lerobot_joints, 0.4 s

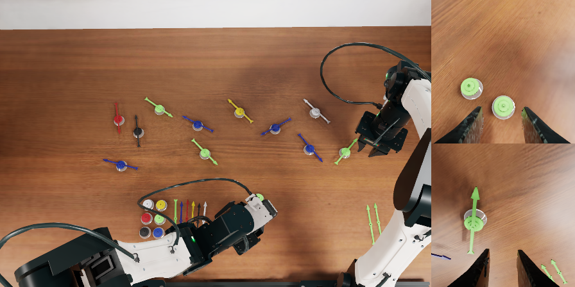R joints -16 118 86 -68 -1 16, 335 -335 67, -14 6 -99, -51 -86 2, 23. L joints -63 88 24 22 -5 -3, 171 -60 51, 40 -62 -68, -84 -54 0, 34. Camera 9 28 897, 38 1 -92, 0 -100 -1
{"right_j1.pos": -15.6, "right_j2.pos": 117.6, "right_j3.pos": 86.4, "right_j4.pos": -67.7, "right_j5.pos": -1.1, "right_j6.pos": 15.8, "right_grip.pos": 25, "left_j1.pos": -62.5, "left_j2.pos": 88.4, "left_j3.pos": 24.1, "left_j4.pos": 21.5, "left_j5.pos": -4.6, "left_j6.pos": -3.3, "left_grip.pos": 37}

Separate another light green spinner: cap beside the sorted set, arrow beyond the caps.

{"right_j1.pos": -12.8, "right_j2.pos": 121.9, "right_j3.pos": 94.3, "right_j4.pos": -67.9, "right_j5.pos": -2.5, "right_j6.pos": 29.5, "right_grip.pos": 26, "left_j1.pos": -61.8, "left_j2.pos": 85.3, "left_j3.pos": 24.0, "left_j4.pos": 19.5, "left_j5.pos": -4.0, "left_j6.pos": -2.9, "left_grip.pos": 38}
